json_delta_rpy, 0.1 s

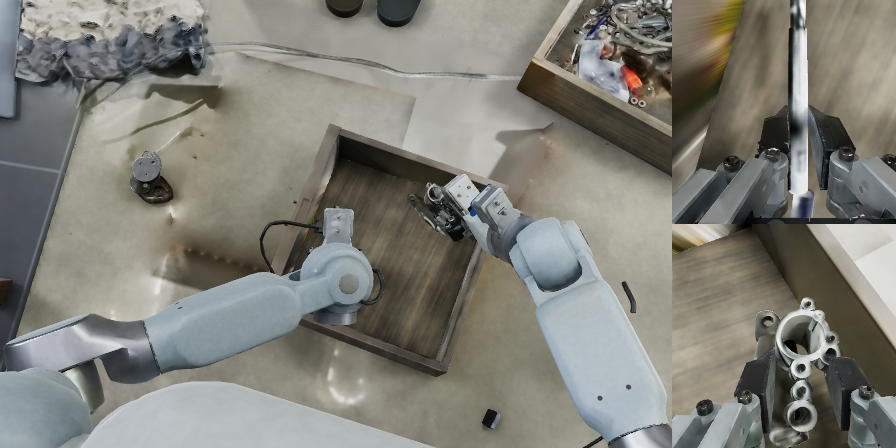R 504 -58 101, 38 51 -77, 86 -50 10, 30. L 373 87 52, 32 11 -94, 25 -97 -3, 12. Camera 108 6 1182, 27 8 -96, 29 -96 0

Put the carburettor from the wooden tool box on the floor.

{"right": {"position": {"x": -0.1, "y": -1.0, "z": 21.6}, "grip": 0.00}, "left": {"position": {"x": -0.1, "y": 1.7, "z": 16.3}, "rotation": {"roll": 0.0, "pitch": 0.2, "yaw": -1.0}, "grip": 0.00}}
